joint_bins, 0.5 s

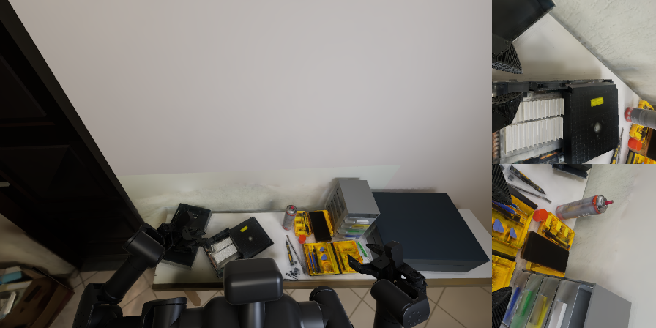R joints 23 -24 -71 -151 5 75 96, 267 -446 205, 76 30 -58, 37 -93 -1, 95. L joints -15 61 2 -142 42 76 -44, 388 185 121, 31 -58 -75, -88 -47 0, 24. Camera -99 23 1156, 67 -4 -74, -5 -100 0

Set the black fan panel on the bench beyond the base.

128 128 128 128 128 128 128 255 123 122 129 125 151 139 153 68
